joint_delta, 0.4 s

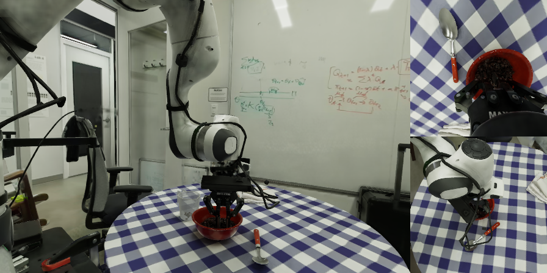R joints -10 38 7 -122 -15 160 -22, 553 -8 35, -1 0 -100, -53 85 0, 22. Camera 19 -385 374, 76 65 -9, 65 -76 2

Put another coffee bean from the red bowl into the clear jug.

R501502499502500501500497
